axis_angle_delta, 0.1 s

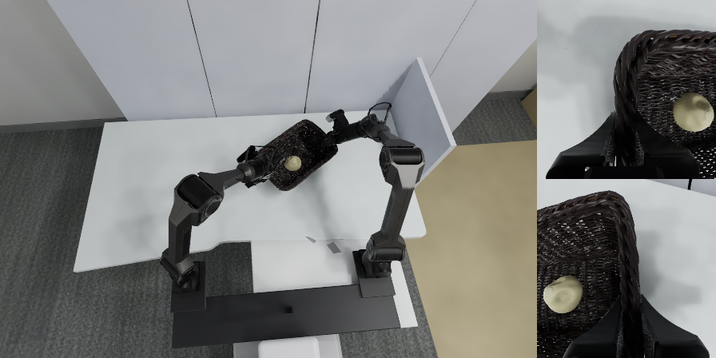R 471 -215 81, 33 54 -78, 55 -78 -30, 13. L 342 31 83, 40 -4 -91, 54 -80 27, 12. Camera -195 48 1072, 46 -3 -89, -7 -100 -1

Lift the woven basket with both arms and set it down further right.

right position: -0.1 0.0 -0.2; rotation: 0.28 0.78 -0.56 0.8; gripper: 0.0
left position: 0.2 0.0 -0.1; rotation: -0.98 0.17 0.11 0.7; gripper: 0.0
